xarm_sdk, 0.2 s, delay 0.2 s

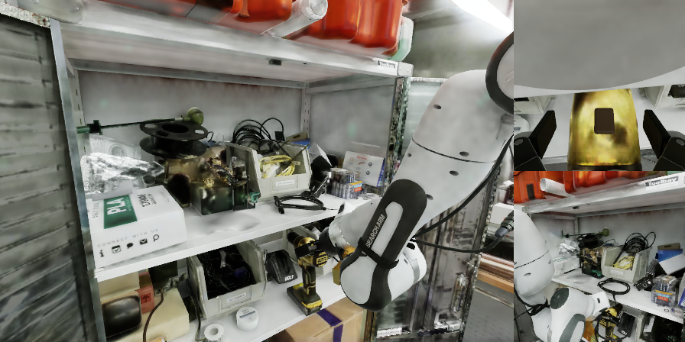R 698 -15 -128, 76 -2 -65, -3 -100 -1, 89. Camera 162 448 275, 86 -45 -22, -46 -89 1
arm.set_servo_cartesian([698.1, -15.1, -128.3, -179.6, -49.3, -1.9])
arm.set_gripper_position(848)

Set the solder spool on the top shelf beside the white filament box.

arm.set_servo_cartesian([629.8, -16.3, -126.3, -179.9, -45.2, -1.8])
arm.set_gripper_position(847)
